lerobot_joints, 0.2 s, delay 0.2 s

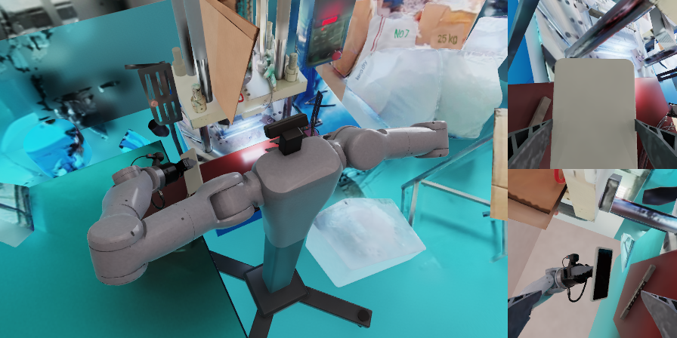R joints -131 -15 79 -127 107 9 43, 241 -58 203, 34 93 12, 34 0 -94, 82. L joints 55 31 -26 -128 -114 26 -31, 280 235 194, 39 -69 -61, -27 -72 64, 69. Camera -396 307 1159, 50 -24 -83, -43 -90 0
{"right_j1.pos": -130.6, "right_j2.pos": -15.3, "right_j3.pos": 79.5, "right_j4.pos": -127.2, "right_j5.pos": 106.5, "right_j6.pos": 8.9, "right_j7.pos": 42.8, "right_grip.pos": 99, "left_j1.pos": 55.4, "left_j2.pos": 31.2, "left_j3.pos": -26.3, "left_j4.pos": -128.4, "left_j5.pos": -113.5, "left_j6.pos": 25.7, "left_j7.pos": -30.7, "left_grip.pos": 84}

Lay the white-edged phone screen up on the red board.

{"right_j1.pos": -130.6, "right_j2.pos": -15.3, "right_j3.pos": 79.5, "right_j4.pos": -127.2, "right_j5.pos": 106.5, "right_j6.pos": 8.9, "right_j7.pos": 42.8, "right_grip.pos": 100, "left_j1.pos": 55.9, "left_j2.pos": 28.3, "left_j3.pos": -25.3, "left_j4.pos": -128.2, "left_j5.pos": -114.0, "left_j6.pos": 23.7, "left_j7.pos": -31.1, "left_grip.pos": 67}
